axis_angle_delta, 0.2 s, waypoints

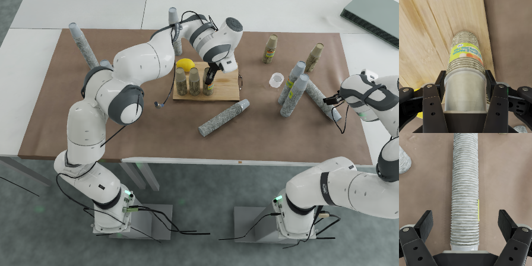R 438 -578 94, 44 26 -86, 51 -86 0, 83. L 509 -15 123, 6 25 -97, -97 26 1, 52. Camera -272 -6 1130, 44 2 -90, 3 -100 -1

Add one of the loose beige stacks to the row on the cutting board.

right position: 0.0 0.0 0.0; rotation: 0.79 -0.61 0.06 0.1; gripper: 8.3
left position: -0.1 0.3 0.3; rotation: -0.07 -0.98 0.16 0.2
